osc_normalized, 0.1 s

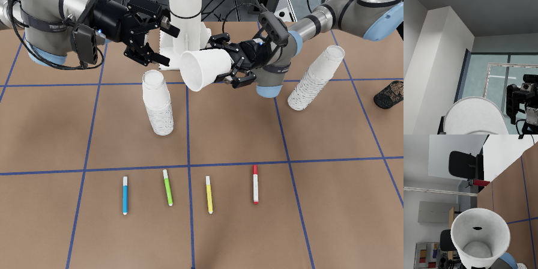R 470 -36 460, 29 91 -30, -3 -31 -95, 88. L 498 39 438, 47 -84 26, -88 -44 17, 71. Camera 840 -15 825, -41 7 -91, 6 100 5

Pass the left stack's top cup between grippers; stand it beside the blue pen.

[0.000, 0.000, 0.000, 0.000, 0.000, 0.000, -1.00, 0.000, 0.000, 0.000, 0.000, 0.000, 0.000, -0.63]
